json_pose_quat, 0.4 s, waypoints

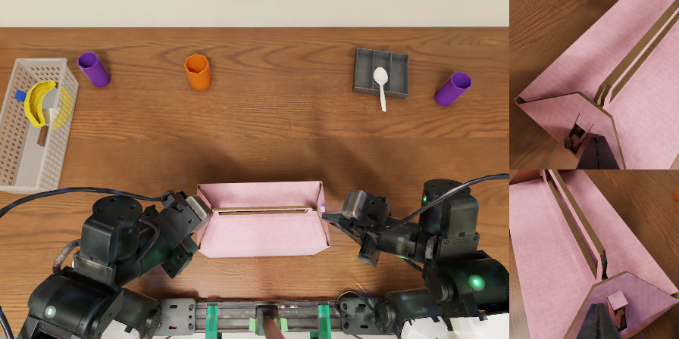R 171 -101 206, 34 80 -49, 92 -38 2, 0. L 165 126 202, 49 -56 -67, -75 -66 0, 0. Camera 61 33 788, 33 -1 -94, 0 -100 1
{"right": {"position": [0.171, -0.101, 0.206], "rotation": [0.275, -0.714, -0.483, -0.426], "gripper": 0.000}, "left": {"position": [0.165, 0.126, 0.202], "rotation": [0.168, 0.832, -0.379, 0.369], "gripper": 0.000}}

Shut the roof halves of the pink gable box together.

{"right": {"position": [0.172, -0.097, 0.201], "rotation": [0.272, -0.729, -0.471, -0.416]}, "left": {"rotation": [0.171, 0.831, -0.381, 0.367]}}
